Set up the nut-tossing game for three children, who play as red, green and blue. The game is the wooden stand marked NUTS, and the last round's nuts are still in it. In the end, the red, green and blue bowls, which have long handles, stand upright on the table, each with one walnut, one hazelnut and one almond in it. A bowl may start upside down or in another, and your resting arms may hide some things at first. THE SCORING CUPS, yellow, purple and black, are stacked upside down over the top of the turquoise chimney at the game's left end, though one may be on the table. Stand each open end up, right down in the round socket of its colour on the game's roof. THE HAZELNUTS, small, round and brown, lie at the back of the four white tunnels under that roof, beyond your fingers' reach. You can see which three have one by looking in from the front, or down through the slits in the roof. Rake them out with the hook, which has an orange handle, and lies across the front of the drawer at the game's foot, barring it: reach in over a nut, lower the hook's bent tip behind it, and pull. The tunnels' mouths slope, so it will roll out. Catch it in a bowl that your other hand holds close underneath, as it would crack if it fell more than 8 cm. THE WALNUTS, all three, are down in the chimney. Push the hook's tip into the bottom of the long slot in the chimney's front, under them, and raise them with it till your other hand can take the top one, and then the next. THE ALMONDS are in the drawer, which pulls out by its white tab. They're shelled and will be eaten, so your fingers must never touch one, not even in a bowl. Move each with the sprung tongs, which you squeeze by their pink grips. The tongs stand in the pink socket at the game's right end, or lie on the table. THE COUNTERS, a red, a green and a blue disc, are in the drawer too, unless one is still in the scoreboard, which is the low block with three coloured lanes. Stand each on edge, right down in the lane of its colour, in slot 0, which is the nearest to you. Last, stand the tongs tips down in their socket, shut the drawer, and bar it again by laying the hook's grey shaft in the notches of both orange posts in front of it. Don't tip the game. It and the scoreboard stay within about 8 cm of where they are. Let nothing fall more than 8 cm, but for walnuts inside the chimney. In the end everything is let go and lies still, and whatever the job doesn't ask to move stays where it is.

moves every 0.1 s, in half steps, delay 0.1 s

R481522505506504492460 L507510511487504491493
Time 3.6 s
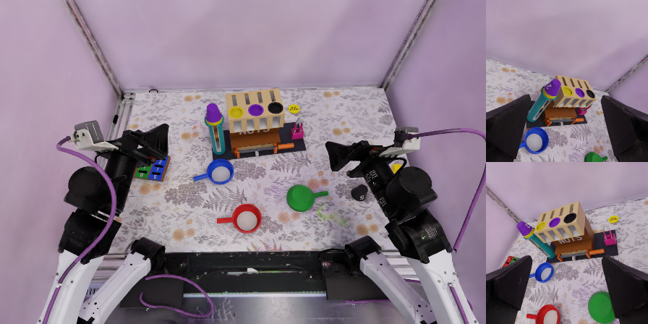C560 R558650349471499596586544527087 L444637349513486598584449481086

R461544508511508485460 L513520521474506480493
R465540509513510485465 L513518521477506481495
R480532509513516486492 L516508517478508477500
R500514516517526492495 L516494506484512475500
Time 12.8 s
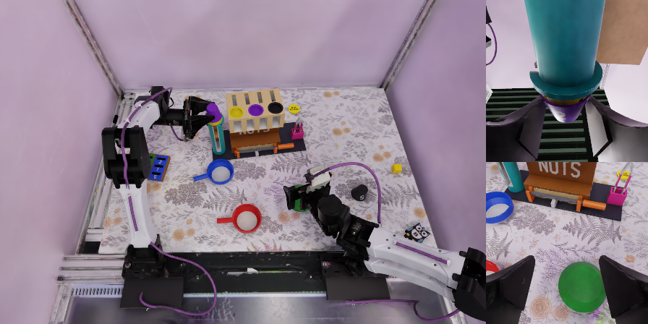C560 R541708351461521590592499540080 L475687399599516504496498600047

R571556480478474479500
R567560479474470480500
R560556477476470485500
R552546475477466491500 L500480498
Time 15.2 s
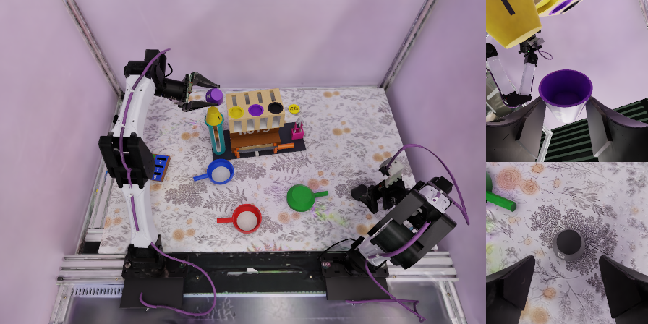C560 R601727350452555568582500557080 L479668398590543511515448584047

R499488506 L507512519556506536490
R497492503 L507510521558506535490
R496496501 L507508519562504536490
L507500519564504536490
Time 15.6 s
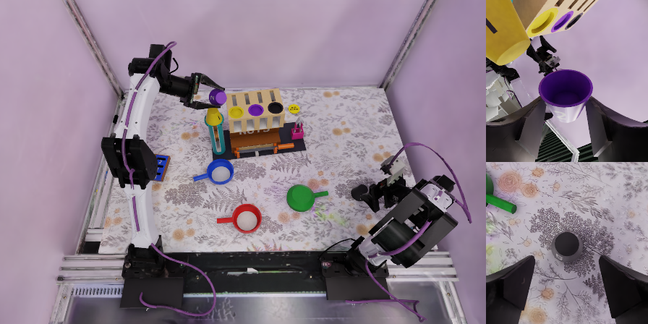C560 R601725351451554569582500558080 L481670399582554517529434569047

L507496519564504534490
L507502521562502534490
L507514527560502535490
L507522529560500535490
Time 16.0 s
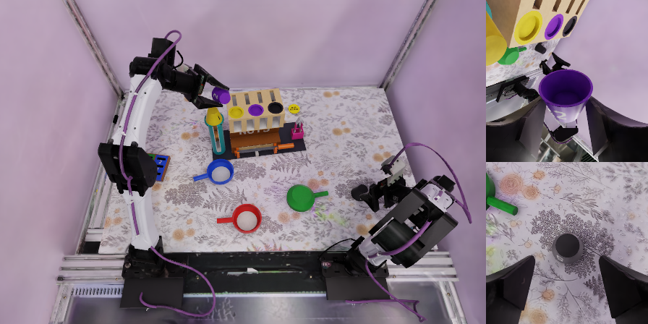C560 R600725351451553569581500558080 L484668398576558528542423548047

L506516533562500534490
L505512536564498534490
L505504538566498533490
L506504540568496533490
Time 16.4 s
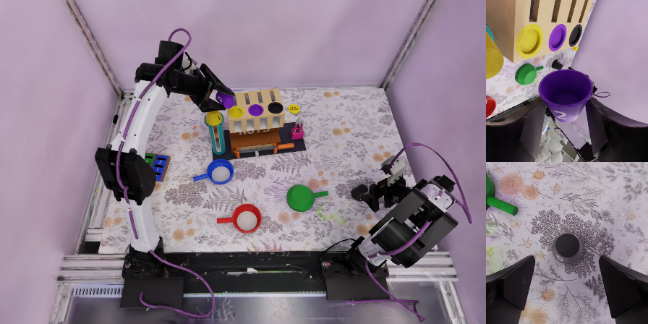C560 R600725351451553569582500558080 L486669398569561539554421528047

L506504542568494533490
L507504544568494533490
L507500546568492533490
L506498548569490530490
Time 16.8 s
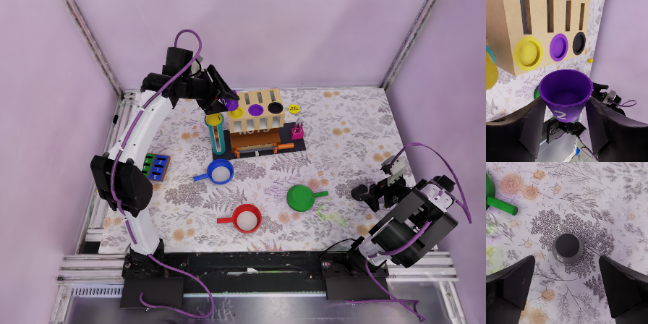C560 R600725351451553569582500558080 L489671398562559552566425507047

L506496548569488530490
L506492548571486530490
L506488550571484528490
L506486548571482528490
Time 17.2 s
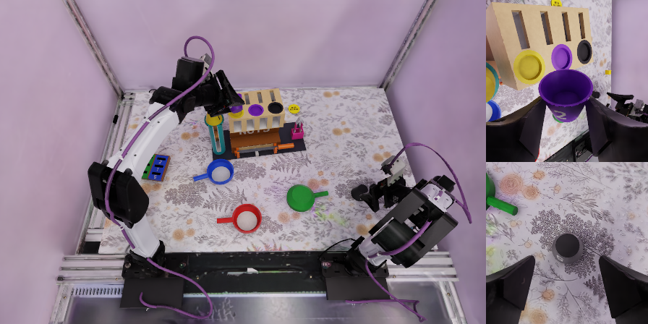C560 R600725351451553569582500558080 L492673398555554563575434491047

L504482549570480526490
L504480549572478526490
L503478547572474526490
L503474545572472524490
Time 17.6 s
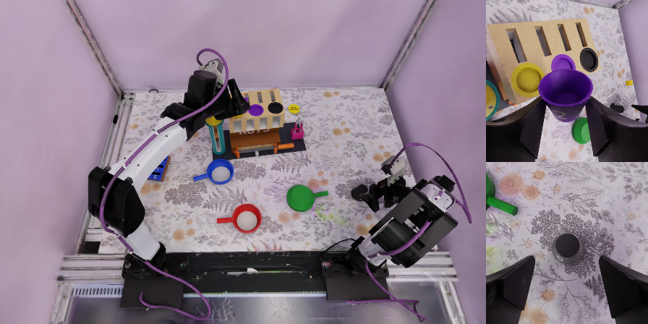C560 R600725351451553569582500558080 L496675399548545575583449477047

L502472543571470522490
L500468541571466520490
L497466538568462518490
L496464534568458516490
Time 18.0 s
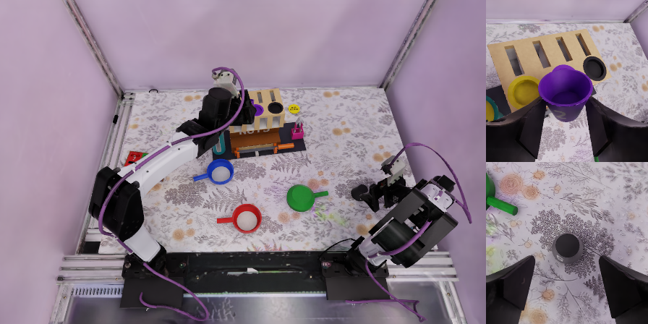C560 R600725351451553569582500558080 L500678400538528588591471470047

L495468532565456515490
L495482532560450516490
L497498530553446516490
L496506524547442515490
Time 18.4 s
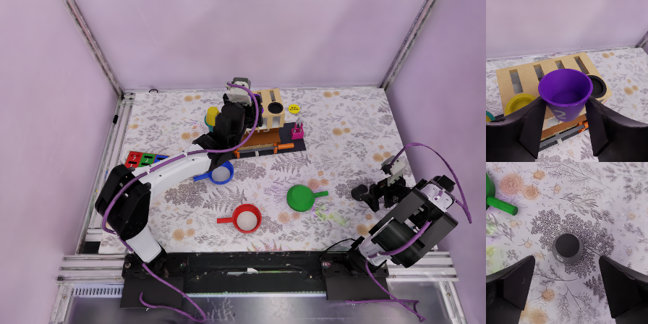C560 R600725351451553569582500558080 L505674401525507597596488476047

L490504517544440512490
L481500517539434509490
L478492518534430504490
L474486521528442495490
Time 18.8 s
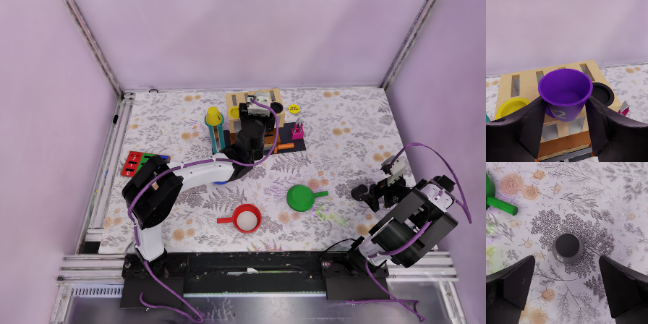C560 R600725351451553569582500558080 L510679402506493600600504495046

L468480520520458489490
L461486516515472486490
L465494519511480487490
L472506521507484488490
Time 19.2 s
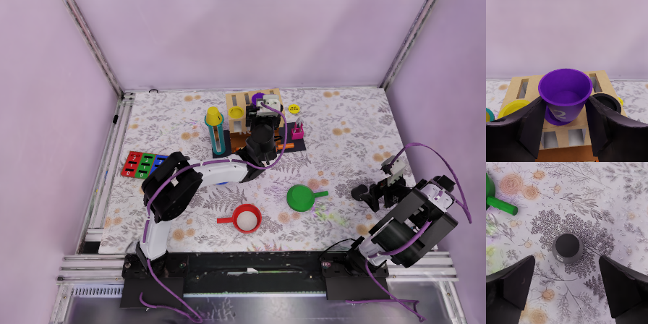C560 R600725351451553569582500558080 L510677403494486599600504506046

L477518524506486490490
L479520524504486491490
L480516519504488491490
L481510515504488491490
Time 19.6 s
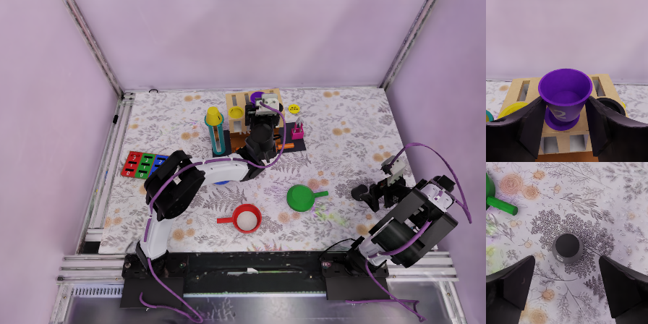C560 R600725351451553569582500558080 L509678406492485599600504508046

L480506511504488491490
L482506511504490491490
L480506511504490491490
L480508509504490491490
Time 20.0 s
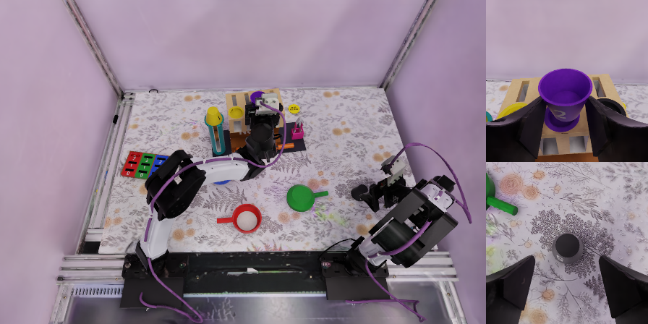C560 R600725351451553569582500558080 L509678406492485599600504509046

L482508509504490491490
L487506505502492493490
L494502501503496495490
hold
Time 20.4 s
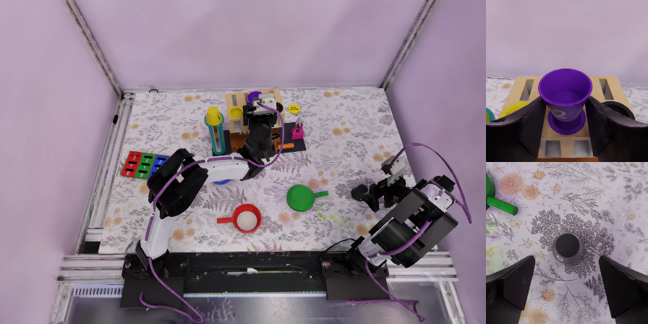C560 R600725351451553569582500558080 L506680407487484598599501513046

L501494498
L502498500
hold
hold
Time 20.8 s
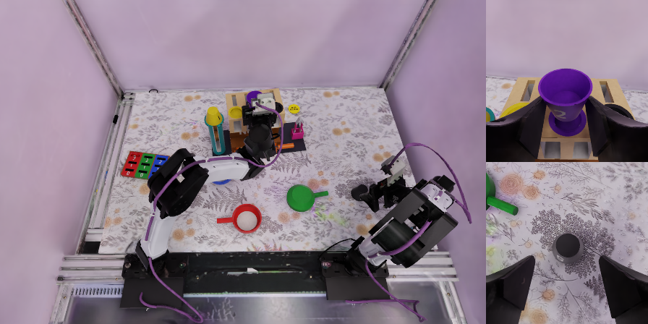C560 R600725351451553569582500558080 L506679407486483598599499514046

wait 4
R500518518500504498500 L502510501
R499534537501508498500 L504516501500502498490
R498550542503506495500 L505526503
R500554543506502492500 L505534503
R504546532507500494500 L503538503500500500490
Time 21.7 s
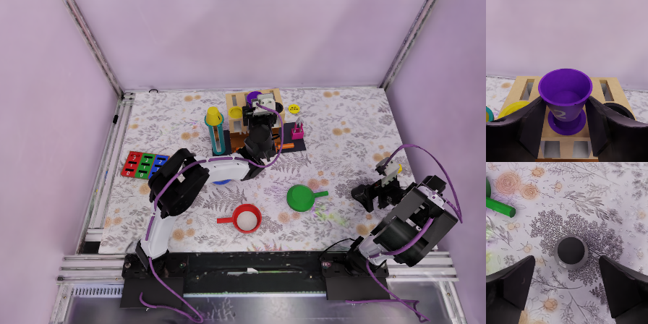C560 R598732353451554569582503557080 L507680407486483598599499514046

R499542521505498497500 L502536501
R500522516505498497500 L500526500
R501508514505498495500 L498518499
R504496516505498495460 L497510497
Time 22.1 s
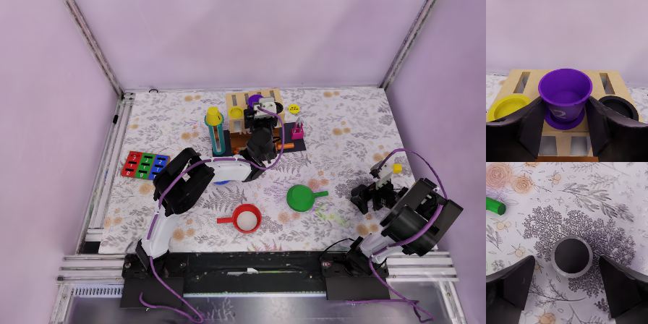C560 R597739354451554569583504556080 L507684408486483598599499514046

R503494514505498495460 L495512497
R500494510503498497468 L497514497
R500494510503498497488 L497514497
R500494508501498498488 L495514497
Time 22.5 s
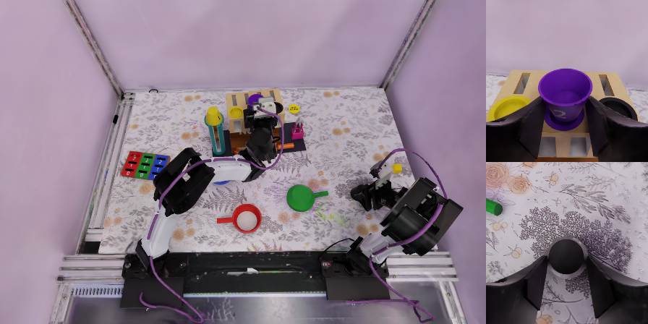C560 R598739355451553569582502557049 L507684408486482597599498514046

R502494508501500498488 L497516497
R503496505 L497514497
R503494505 L500508498
R503496503 L500506500
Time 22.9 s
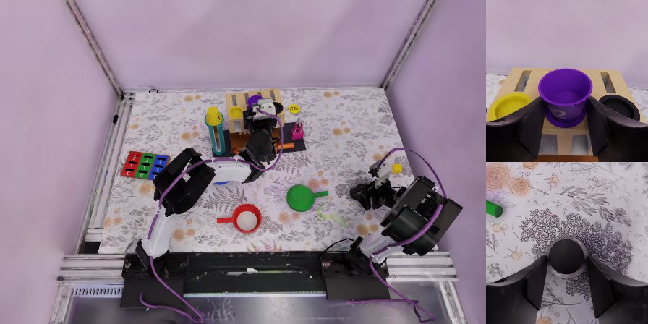C560 R597739355451554569582502557049 L507685407486483598599498514046

R502496501 L500506500
R497472497499500502490 L500506500
R492454492497500505490 L500506500
R489444488495500505490 L500506500
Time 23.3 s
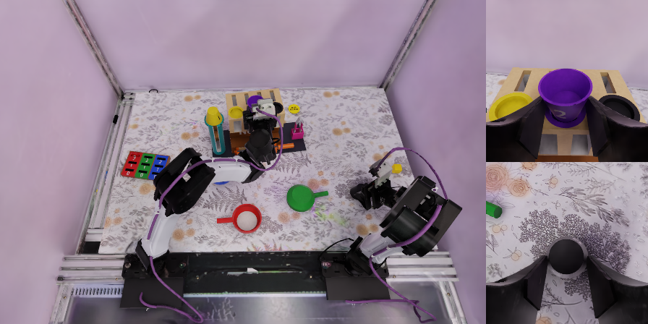C560 R597737355451554569582502557049 L507685407486483598599498514046

R495444495 L500506500
R497454497495500505490 L500506500
R497466497495500505490 L500506500
R498472499 L500506500
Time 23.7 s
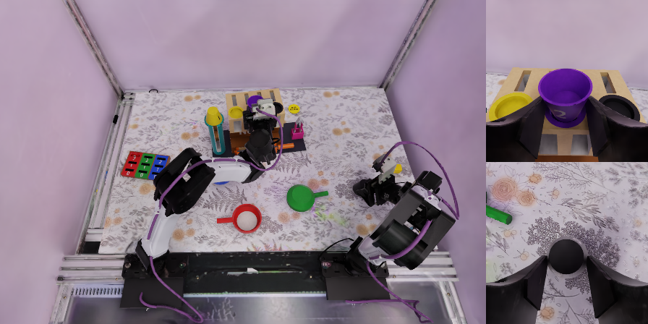C560 R597729355452554569582501557049 L507685407486483598599498514046

R500474498499498502490 L500506500
R502474501 L500504500
R503474503 L500506500
R503472503502500500490 L500504500
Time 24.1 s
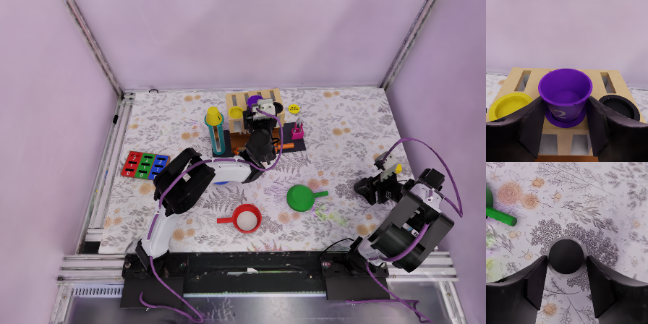C560 R597726355451554569582502557049 L507685407486483598599498514046

R503474503 L500506500
R503480503 L500506500
R503486503 L500504500
R502490501 L500504500
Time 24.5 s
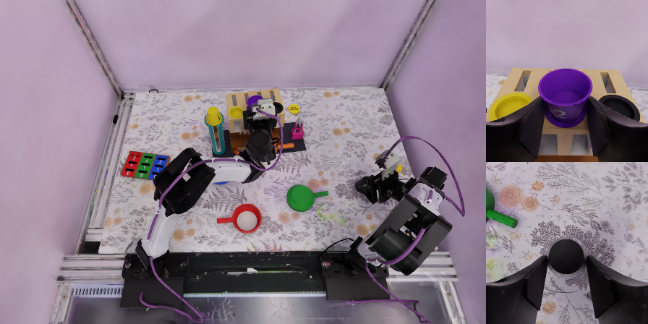C560 R597724356452554570582500557049 L507685407486483598599498513046

R502490501 L500504500
R502490501 L500504500
R503492503 L500504500
R502496501 L500504500
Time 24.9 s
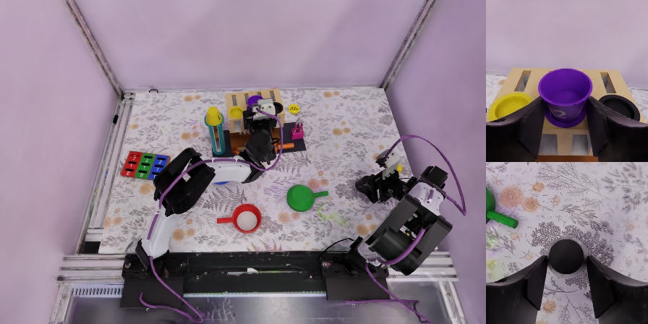C560 R598724356452554569582501557049 L507685407486483598599498513046

L500504500
L500504500
L500504500
L500504500
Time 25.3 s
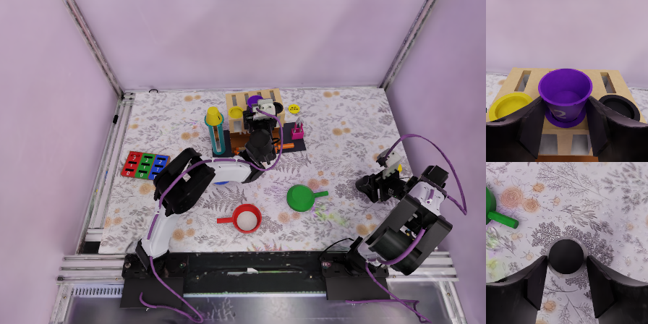C560 R598723356452554569582501557049 L507685407486483598599498513046

hold
L500504500
L500504500499500502514
L500504500499500502508
L500504500499500502506
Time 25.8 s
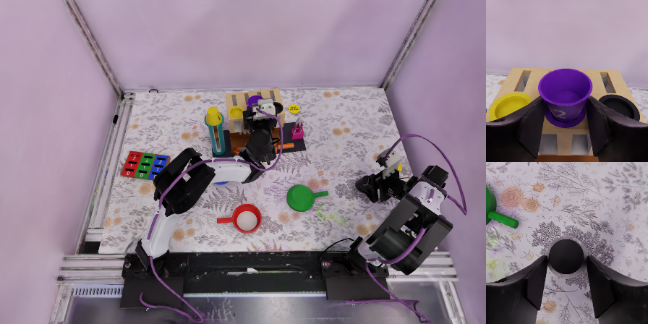C560 R598723356451554569582502557049 L508685407488482598599499512056

L494504501
L494502499
L496502501
L496502501
L496502501
L496502501
L493498473500496498500
L491494447500492498500
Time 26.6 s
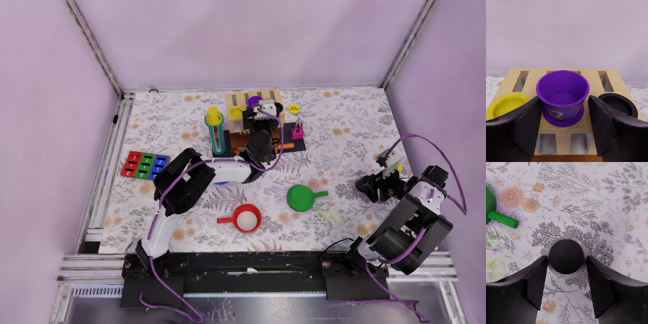C560 R597723356451554569582501557049 L508685407488482598599500512054

L504496425498498499500
L518498415498502499500
L515484426495518495526
L504470441492534492526
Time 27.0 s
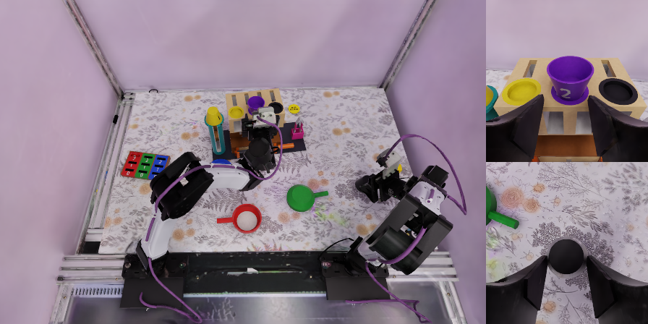C560 R597723356451553569582501557049 L507688397488486598599503512060

L492450459488544484519
L494400475491550465500
L500384484491552455500
L506402484485552456500
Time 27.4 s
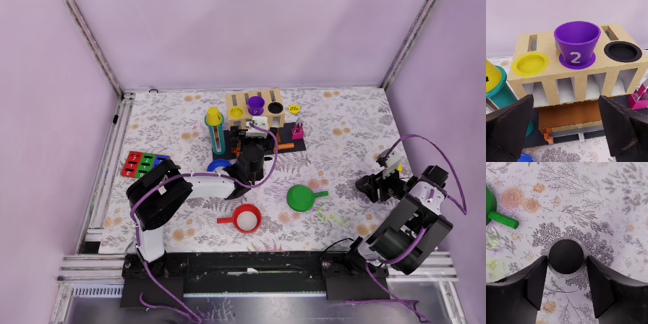C560 R597723356451553569582501557049 L501688392504499600600502496079

L512430483476550461500
L516444482470548462500
L516444482466544461500
L516432482467542457500
